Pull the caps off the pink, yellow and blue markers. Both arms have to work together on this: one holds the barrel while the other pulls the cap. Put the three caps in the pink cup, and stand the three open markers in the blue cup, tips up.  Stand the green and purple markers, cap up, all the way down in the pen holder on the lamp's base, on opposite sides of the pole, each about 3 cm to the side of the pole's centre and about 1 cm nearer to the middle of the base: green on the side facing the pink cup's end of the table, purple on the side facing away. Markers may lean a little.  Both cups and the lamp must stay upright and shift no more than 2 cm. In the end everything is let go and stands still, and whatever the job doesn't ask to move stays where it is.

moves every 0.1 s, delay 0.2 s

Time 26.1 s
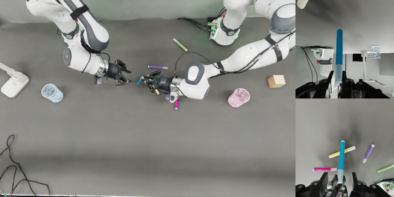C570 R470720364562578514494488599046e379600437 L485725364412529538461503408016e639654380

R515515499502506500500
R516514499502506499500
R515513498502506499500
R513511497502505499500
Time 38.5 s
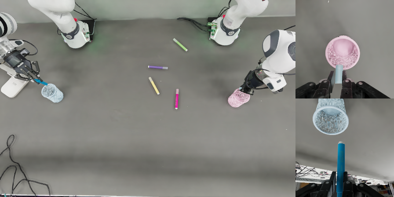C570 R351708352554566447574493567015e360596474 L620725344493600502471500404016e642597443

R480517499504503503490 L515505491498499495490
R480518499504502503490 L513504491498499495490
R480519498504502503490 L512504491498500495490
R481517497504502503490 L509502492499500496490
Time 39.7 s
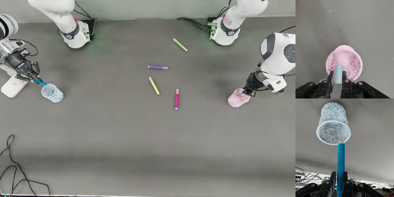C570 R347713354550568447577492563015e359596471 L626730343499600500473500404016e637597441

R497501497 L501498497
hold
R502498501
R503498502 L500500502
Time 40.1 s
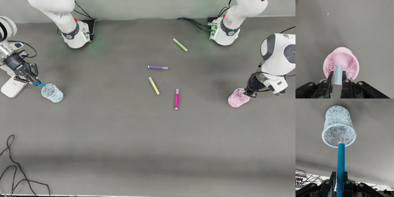C570 R344715352549570448577493563015e358596468 L626729341500600499472499404016e636596440

R503498503 L500500502
R503498502 L499499502
R503497502 L499499502
R503497502
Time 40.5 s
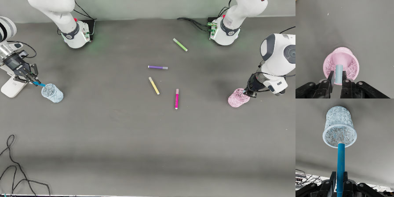C570 R344715352549570448577493564015e358596467 L626729341501600499472500404016e635596440

R502497502
R502497502
R501497502
R501497502
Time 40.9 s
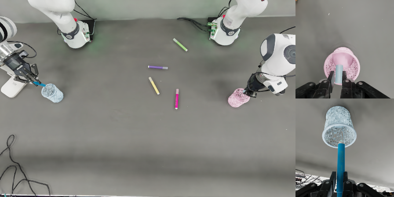C570 R344715352549570449577493564015e358596467 L627729342501600500472500404016e635596440

R501498502
R502499502
R502500502
R501500502
hold
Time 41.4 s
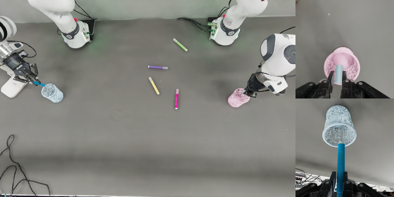C570 R345714352549570448577493564015e358596468 L627729342501600500472500404016e635596440

hold
hold
hold
hold
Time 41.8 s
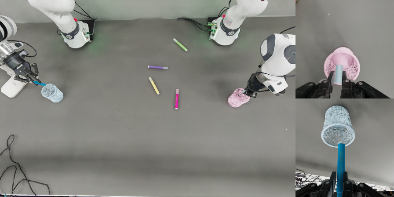C570 R345714353549570448577493563015e358596469 L626729342501600500472500404016e635596440

R505510498501500501490 L499510500
R510519496501500503490 L499521499
R509534496501500503490 L500530498
R506546494501501503490 L509537495499500494490
R502550494501500503490 L520536493498500488490
R498558493501499503490 L524538494499500486490
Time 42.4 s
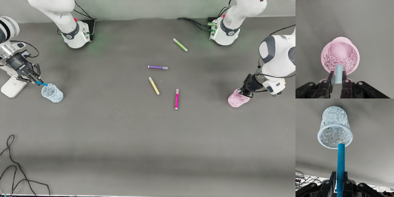C570 R347717353549570448577493563015e358596467 L620731342489599501473498404016e630597438

R496561492501499503490 L524538495499500488490
R494556491500499503490 L523533494499500491490
R492548489501500504490 L522529494499500493490
R491539489501500504490 L520525493499500494490
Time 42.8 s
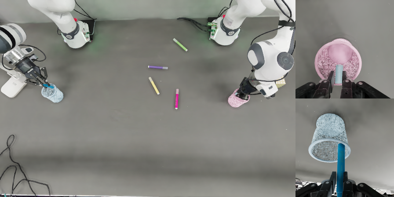C570 R350729355549570448577492563015e357596457 L620740342494600501473499404016e612599432

R492527488500500503490 L519519493499500494490
R493520489499500503490 L518515493499500494490
R493514490499500503514 L518511493498500494514
R494511491498500503511 L517509493498500495507
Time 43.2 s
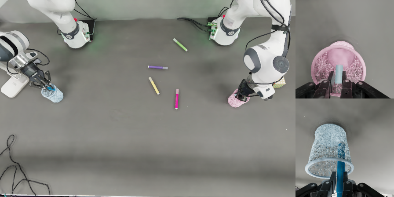C570 R349738354549571450577492563015e355597446 L621746342496600502473500404016e607602428

R495510492498500503511 L517509493498500495507
R495510493498500503500 L517508494498500495500
R495511493 L517508494498500495500
R495511495 L515508495499500495500
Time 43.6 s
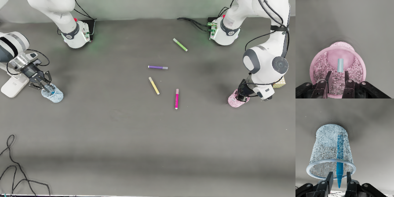C570 R349738353548571449577492563026e355597445 L622746342496600501473500404024e605602427

R496510496 L511507497500500496500
R497507497 L506505498
R498503498 L503502499
hold
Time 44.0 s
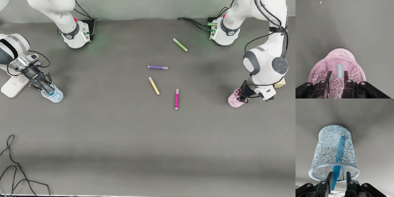C570 R348741352547572449577494563026e354598442 L625748341499600500473500404023e603604426

R500498502 L499498500
R501498503 L498497501
R501498502 L498497501
R501498502 L498498501
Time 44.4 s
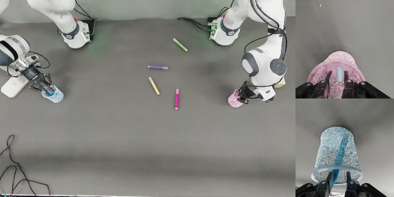C570 R347742351547572449577495563026e354598441 L626749340502600500472501404023e601605425

R496477508 L498480501
R491455513 L498463501
R499441514502496504506 L488450503501498503500
R510431513503493508506 L474444507502495507500
R522439511503490511512 L462455511503493510500
R522458510502493509507 L463474514503494511500e550483526
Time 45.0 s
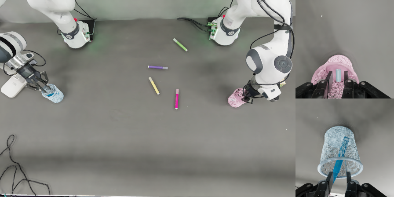C570 R345735353546575453575495566029e355597448 L628739338505600498472500404023e604602430

R522474510503493510506 L462487517505494511500
R517487510505493510500 L468493517506494508500
R515491508506493510507 L470496515506493506500
R513491505505495509507 L473497512505493504500
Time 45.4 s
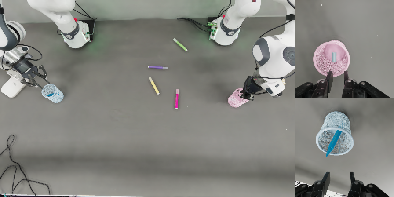C570 R351722353544579458569501573038e359595464 L619728338495600498477497403023e614597438

R509490504504496508506 L478498511505493503500
R506490504503497507500 L484500511505494502500
R503489503503498506500 L488500511505494501500
R501489503502498505500 L490501511504494501500
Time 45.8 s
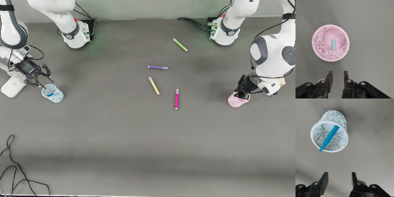C570 R356721353540584465563503578045e360595466 L611727339489599499481497402023e614597440

R501490503502499505500 L489501511504495501500
R501490503502499505500 L489501511504495500500
R501490503503499504500 L490501512505495500500
R500491502502500504500 L494501511505495499500
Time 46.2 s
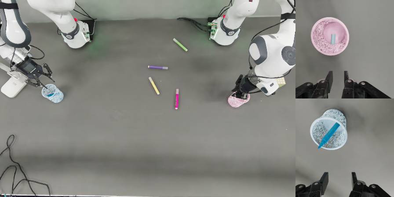C570 R358720353538586467560504580045e361596467 L608726339486599500483497401023e614597440

R498491502502501503500 L497502511504496499500
R497492503 L499502511504497499500
R495493503 L499503511504497499500
R495493503 L500503511504497498500
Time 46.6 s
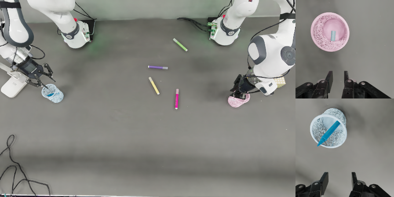C570 R360719353537587468558505581045e362596468 L606726339485599500485498401023e614597440

R496493503 L500503511504497498500
R497493503 L500503509503498498500
R500494503 L502502507502499498500
R501497503 L503502505
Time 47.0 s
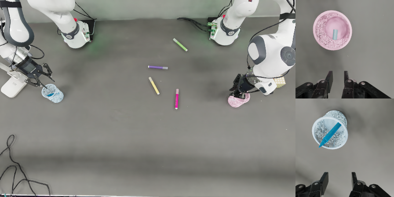C570 R358718353535588468559505580045e363596469 L605726340484599502487500401023e614597440

R501500502 L504502503
R501502502 L503502502
R500503502 L502502502
R500503502 L501502501
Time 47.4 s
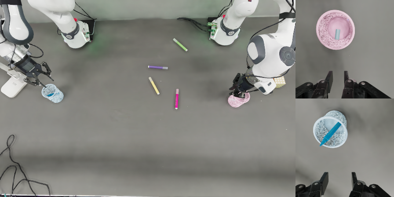C570 R358716354535588468560505580045e364596470 L605726341485599503487501401023e613597441

R500503501
R500503501
hold
hold
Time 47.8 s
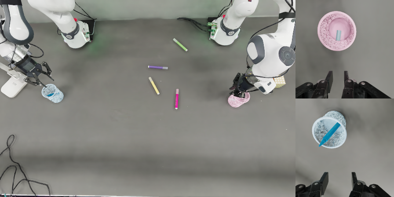C570 R359717354535588469560505580045e364596470 L606726342486599503488501401023e612597441

hold
hold
hold
hold
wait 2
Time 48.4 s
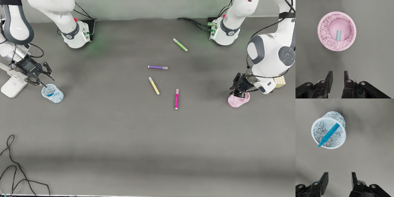C570 R359717354535588469560504580045e364596470 L606726342487599503487502401023e612597441

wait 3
R502501497500498501500e498500496
R508503494500493503500e497499491
R518505488500485507500e495498482
R531508480499476511500e493498471
R545512471499466515500e494498457
R560516464498458518500e497499445
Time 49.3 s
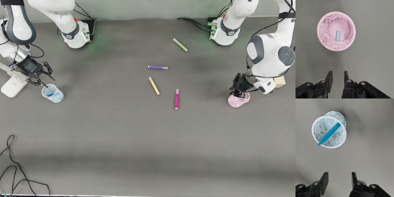C570 R361717354533590472553507584045e363596469 L606726341487599503487501401023e612597441

R574521460497451521500e503501434
R589525458495445523500e512504427
R605529460493439523500e522509424
R620533465491435523500e534514425
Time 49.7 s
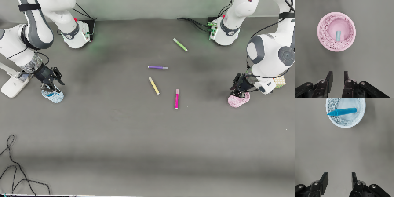C570 R377720346524595481513516598045e363596459 L606726341487599503487501401023e612597441

R633536475490432522500e544519429
R597528483493451514500e535516447
R603529492493450514500e543520454
R611531502490444516500e551524462
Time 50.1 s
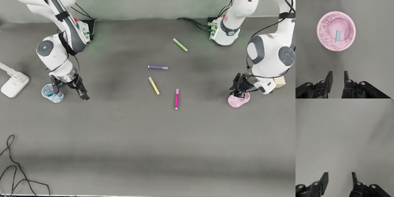C570 R412728339512598483449520584045e370598441 L606726341486599503487501401023e612597441

R629534516487438517500e560529467
R599528515491454511500e548523476
R601532526491455510500e552527481
R597533532490453511500e553529487
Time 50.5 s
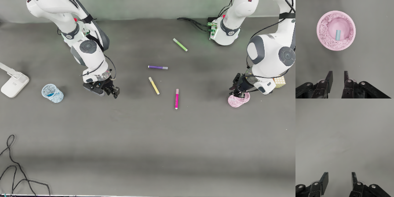C570 R447736343507597478411516542045e383604431 L606726341486599503487501401023e613597440

R602535543488449511500e556531492
R601536553489451510500e556532498
R588535553491457508500e551531502
R567529541493466506500e541527503
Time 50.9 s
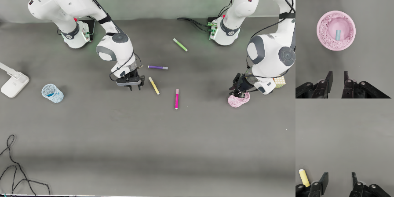C570 R478744356510596472401509494045e397610428 L606726341486599503487501401023e613597440

R543520522494476504500e528520501
R522510503495486503500e515512499
R508503491497493502500
R502500487498496501500
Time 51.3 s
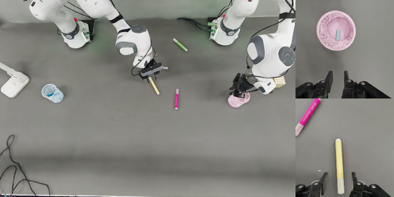C570 R498753373515595471408503461045e409617430 L606726341486599503487501401023e613597440

R501499489498497501500
R500500491
R500501492
R501501494
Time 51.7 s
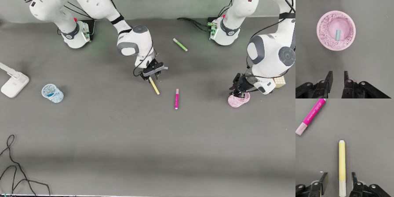C570 R500753372515594470409501458045e410618429 L606726341486599503487501401023e613597440

R501501496
R501502498
R501502499
hold
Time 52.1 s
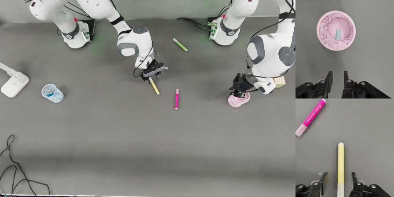C570 R500753371515594469410500457045e410618429 L606726341486599503487501401023e613597440

hold
hold
hold
hold
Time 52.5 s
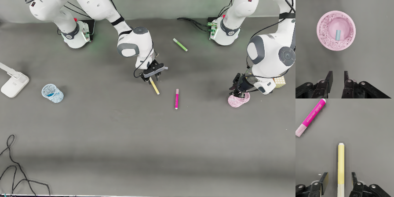C570 R500754370515594469410500456045e411619429 L606726341486599503487501401023e613597440

R500506500
R500512499
R501517499
R502518499
R503517499
R504513499
R504511500
